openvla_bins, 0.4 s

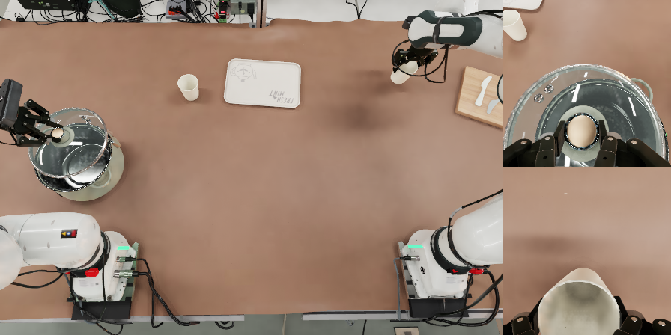R 588 -377 1155, -3 34 94, 100 -5 5, 77. L -577 -101 889, 51 26 82, 9 93 -36, 43. Camera 1033, 1 -36 -93

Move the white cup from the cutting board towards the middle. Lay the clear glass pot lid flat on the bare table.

46 161 113 128 117 102 105 181 65 153 129 121 106 10
